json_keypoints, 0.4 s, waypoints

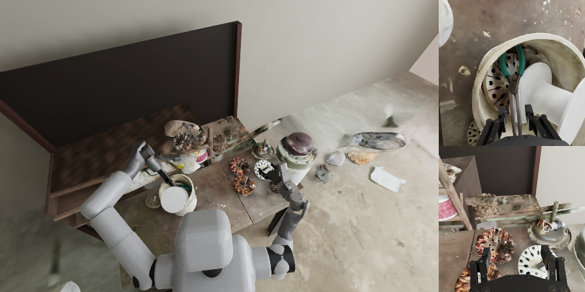R 471 -321 261, 93 28 -25, 29 -96 1, 72. L 456 224 209, -17 -32 -93, -86 -41 30, 28. Camera -96 -37 1216, 62 -3 -79, -8 -100 -3
{"right": {"points": [360.3, -355.5, 291.3, 457.7, -277.2, 260.9, 485.0, -365.5, 261.5]}, "left": {"points": [477.3, 262.8, 320.5, 435.7, 214.0, 216.2, 477.3, 233.8, 201.6]}}

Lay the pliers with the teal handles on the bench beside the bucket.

{"left": {"points": [476.5, 261.4, 317.7, 446.8, 218.7, 209.1, 464.0, 226.9, 203.0]}}
